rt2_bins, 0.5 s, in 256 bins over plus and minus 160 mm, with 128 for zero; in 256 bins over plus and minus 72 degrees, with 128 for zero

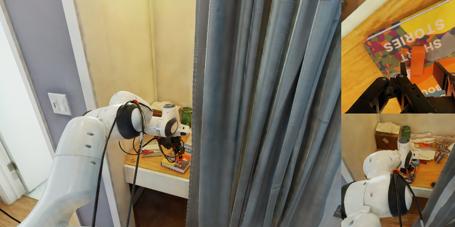R 729 180 75, 16 -7 -98, 37 93 -1, 42. Camera -43 -311 793, 74 52 -43, 57 -82 -2

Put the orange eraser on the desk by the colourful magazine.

0 130 128 108 128 128 128 142
